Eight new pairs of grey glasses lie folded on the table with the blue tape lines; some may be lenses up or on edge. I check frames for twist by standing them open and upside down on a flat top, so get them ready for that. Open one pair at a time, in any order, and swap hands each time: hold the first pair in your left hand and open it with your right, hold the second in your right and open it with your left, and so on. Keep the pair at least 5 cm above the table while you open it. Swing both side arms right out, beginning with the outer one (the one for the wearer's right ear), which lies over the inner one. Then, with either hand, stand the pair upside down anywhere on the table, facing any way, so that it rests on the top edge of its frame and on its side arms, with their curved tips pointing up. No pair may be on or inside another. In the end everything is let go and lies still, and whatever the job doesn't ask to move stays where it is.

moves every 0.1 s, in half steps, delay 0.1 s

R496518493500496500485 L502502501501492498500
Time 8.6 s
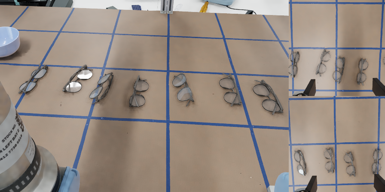C546 R587553407500600504600500493087 L466555411499600508600501496088

R493534488500492500485 L502504501499484496500
R485576473498482499485 L506512500497464487500
R476612458498472499490 L508518500497446482500
R467658441498460499492 L513528499493422473500
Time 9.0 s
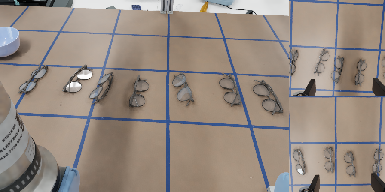C546 R587558406500600503600500496076 L466556411500600507600499503088

R460692427498452499500 L515532500490402468500
R453720414498446499500 L519540499484380462500
R449740407498442499500 L521544500477364456500
R448744404496440499500 L525550501467348453500
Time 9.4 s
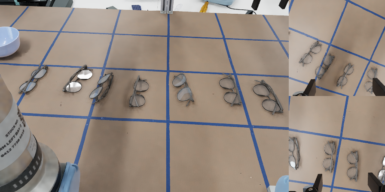C546 R582579398500600502599500515072 L468560411511599506591488540088

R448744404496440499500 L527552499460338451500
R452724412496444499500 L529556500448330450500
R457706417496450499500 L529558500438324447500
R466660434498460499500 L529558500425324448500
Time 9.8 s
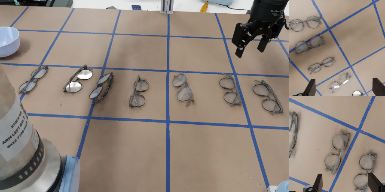C546 R576608387500600501592500538072 L471566411528596503543485589088

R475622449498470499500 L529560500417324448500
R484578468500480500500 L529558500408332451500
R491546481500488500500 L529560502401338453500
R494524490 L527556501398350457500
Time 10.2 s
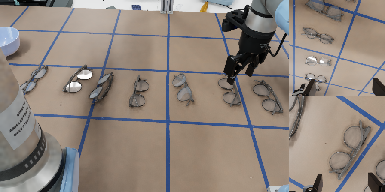C546 R573625381500600500586500551072 L475573411547588501471515595088

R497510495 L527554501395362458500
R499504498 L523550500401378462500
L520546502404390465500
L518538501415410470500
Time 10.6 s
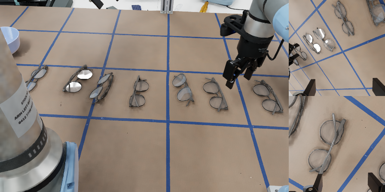C546 R573627380500600500585500552072 L478580411563578498433556549088

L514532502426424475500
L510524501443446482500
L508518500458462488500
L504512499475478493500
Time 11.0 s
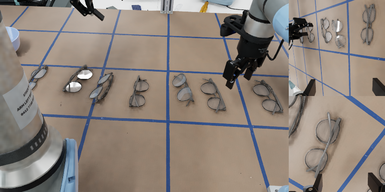C546 R573627380500600500585500552072 L480584411572569498431572505088

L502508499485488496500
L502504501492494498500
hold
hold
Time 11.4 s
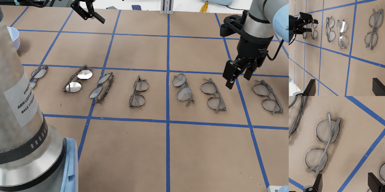C546 R572627380500600500585500553072 L480585411574568497432573495088

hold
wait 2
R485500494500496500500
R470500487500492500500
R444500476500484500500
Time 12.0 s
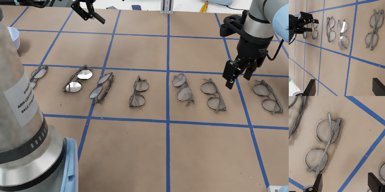C546 R572627380500600500585500553072 L480585411574567497433574494088

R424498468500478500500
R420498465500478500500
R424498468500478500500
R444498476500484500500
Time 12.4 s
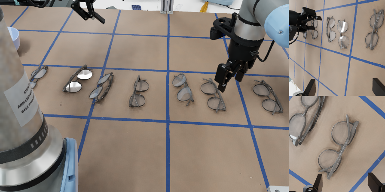C546 R564627376500600500581500559072 L480585411574567497433574494088

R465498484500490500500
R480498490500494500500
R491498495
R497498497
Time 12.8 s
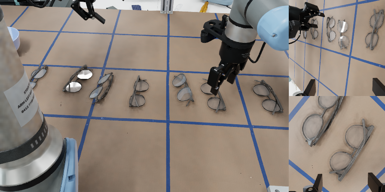C546 R559627374500600500577500563072 L480585411574567497433574494088

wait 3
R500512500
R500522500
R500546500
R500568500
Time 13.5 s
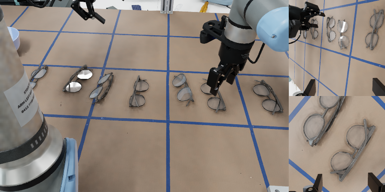C546 R559627374500600500577500564072 L480585411574567497433574494088

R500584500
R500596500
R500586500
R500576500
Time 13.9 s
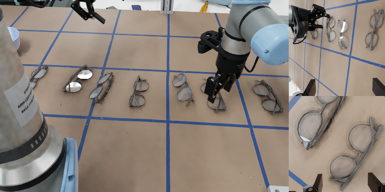C546 R558636374500600500577500564072 L480585411574567497433574494088

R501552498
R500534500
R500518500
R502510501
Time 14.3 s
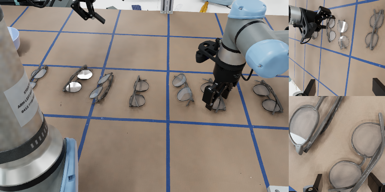C546 R558644374500600500577500564072 L480585411574567497432574494088

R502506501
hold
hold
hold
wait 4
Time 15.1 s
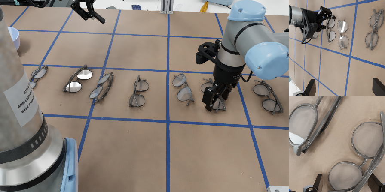C546 R559645374500600500577500564072 L480585411574567497432574494088

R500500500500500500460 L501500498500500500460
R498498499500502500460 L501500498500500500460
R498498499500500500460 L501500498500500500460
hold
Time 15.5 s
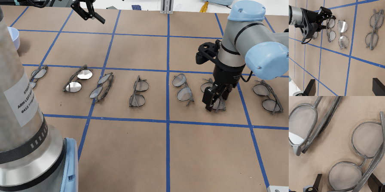C546 R559645374500600500577500564068 L480585411574567497432574494082

R498498499500500500460 L500500500500500500460
R499496496500500500460 L500500500500500500460
R499476498500500500460 L500500500500500500472
R499456498500500500460 L500500500500500500472
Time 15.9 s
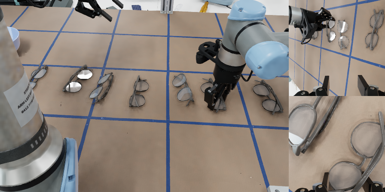C546 R559644374500600500577500564053 L480585411574567497432574494044

R491412504498500506490 L500500500500500500479
R481376509499502510490 L500500500500500500492
R448352523496504530490 L506502500
R421340536493506548490 L513504499
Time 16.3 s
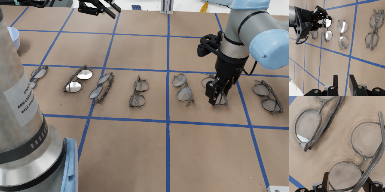C546 R558636374498600499577502563052 L480585411574567497432573494020

R383350552489510570490 L544512498
R357362564486512585490 L576520496
R341372572484514595490 L610528494
R333380578482514601490 L635536492
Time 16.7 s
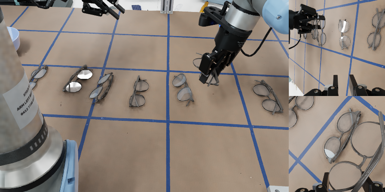C546 R546619379473596495576524560052 L485586411574568497432573494020

R344394575482514595490 L641538492
R358404568482512586490 L640536491
R394426553486508565490 L610530492
R427448538491506547490 L581522494
